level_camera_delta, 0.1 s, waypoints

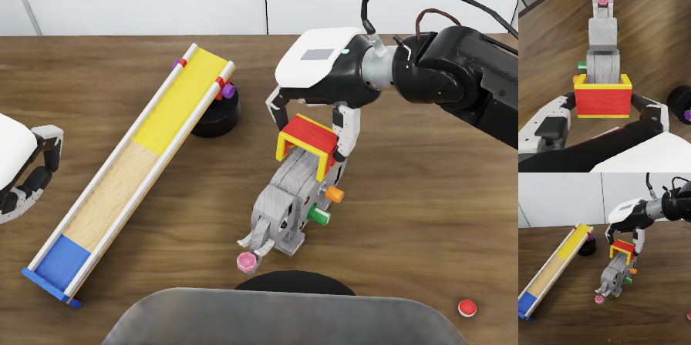R 22 698 479, -13 97 -20, -84 0 55, 66, tips -5 96 187, -5 181 181, -14 122 115, -33 124 111, -52 127 109. L -258 605 379, 24 88 41, 45 -48 75, 0, tips 8 140 168, 7 154 171, 17 123 114, 36 124 110, 55 127 108. Camera 864, -5 85 52, 100 6 0

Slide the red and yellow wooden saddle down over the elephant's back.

R498504497503501497482t500499500i500500500 L500500500499500499500t500500500i500498499m500500500r500500500
